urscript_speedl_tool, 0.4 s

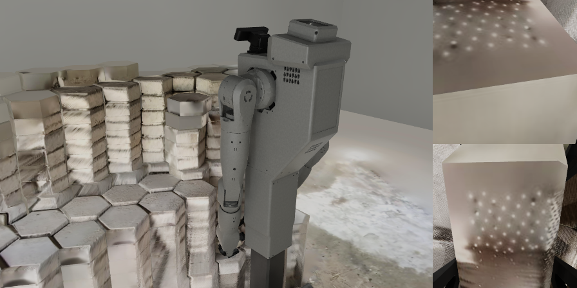R 147 1193 1836, -69 70 17, -65 -71 26, 76. L 66 1231 1784, 8 47 88, 47 76 -45, 89. Camera 1836, 0 34 94, 100 0 0

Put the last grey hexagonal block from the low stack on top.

speedl(in_tool([-0.002, 0.000, -0.001, 0.00, 0.00, 0.00]), a=5) # right
rq_move(130) # right
speedl(in_tool([0.004, -0.002, 0.001, 0.00, 0.00, 0.00]), a=5) # left
rq_move(0) # left
